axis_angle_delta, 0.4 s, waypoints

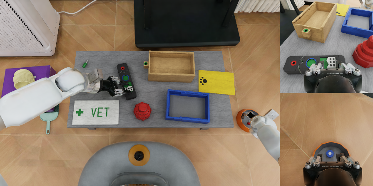R 417 -673 47, 35 -37 -86, -74 -68 -1, 40. L 502 50 314, 19 -68 -71, -96 -27 0, 36. Camera 155 -4 1198, 34 0 -94, -1 -100 0

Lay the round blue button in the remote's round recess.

right position: 0.3 -0.8 -2.3; rotation: -0.85 0.43 -0.30 0.4; gripper: 3.9
left position: -0.1 0.0 0.1; rotation: -0.88 0.41 -0.22 0.3; gripper: 3.6
